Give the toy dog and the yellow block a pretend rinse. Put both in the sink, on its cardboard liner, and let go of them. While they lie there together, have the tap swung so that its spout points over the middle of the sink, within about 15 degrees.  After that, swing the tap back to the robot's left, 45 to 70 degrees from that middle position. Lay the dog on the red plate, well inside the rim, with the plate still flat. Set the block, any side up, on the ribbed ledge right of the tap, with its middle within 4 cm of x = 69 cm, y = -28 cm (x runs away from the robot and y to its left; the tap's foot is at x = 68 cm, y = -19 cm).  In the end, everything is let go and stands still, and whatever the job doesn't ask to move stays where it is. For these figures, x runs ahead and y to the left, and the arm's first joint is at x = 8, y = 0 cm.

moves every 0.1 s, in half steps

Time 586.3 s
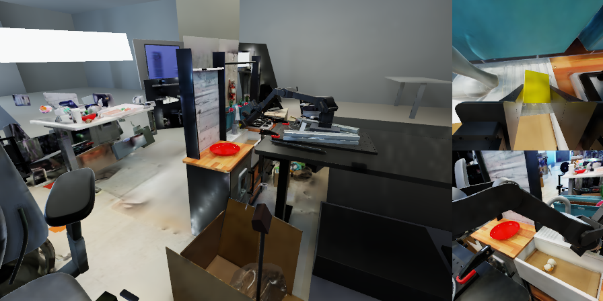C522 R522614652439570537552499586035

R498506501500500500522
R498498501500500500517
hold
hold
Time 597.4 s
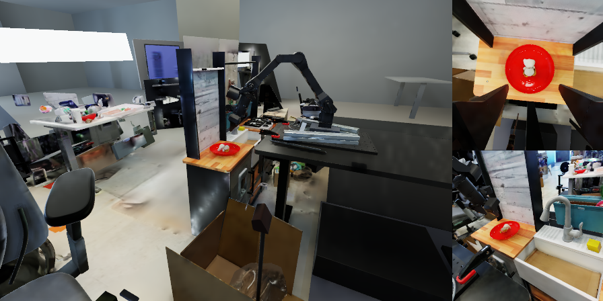C522 R501583537466593515533497594086

done
